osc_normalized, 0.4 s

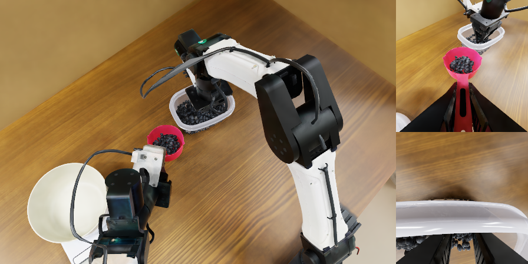R 432 -349 28, 5 -12 -99, -28 -96 10, 20. L 374 -128 84, 48 -67 -56, -81 -58 0, 19. Camera 145 -44 745, 32 -29 -90, -68 -74 0

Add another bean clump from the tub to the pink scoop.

[0.010, 0.129, 0.426, 0.036, -0.197, 0.027, 0.59, 0.000, 0.000, 0.000, 0.000, 0.000, 0.000, 1.00]
